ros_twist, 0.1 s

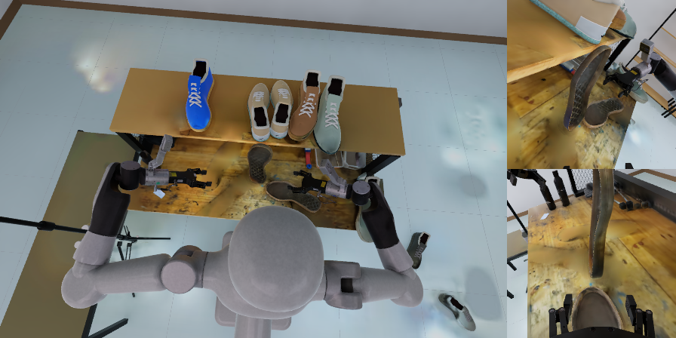R 355 -110 130, 24 89 -38, 92 -34 -22, 68. L 309 239 206, 20 -87 -45, -73 -44 53, 69. Camera 50 46 1067, 34 2 -94, 9 -100 2

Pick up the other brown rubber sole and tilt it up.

right_twist: {linear: {x: -0.049, y: -0.114, z: -0.048}, angular: {x: -0.65, y: 0.12, z: -0.07}}
right_gripper: {position: 0.069}
left_twist: {linear: {x: 0.000, y: 0.000, z: 0.000}, angular: {x: 0.00, y: 0.00, z: 0.00}}
left_gripper: {position: 0.069}
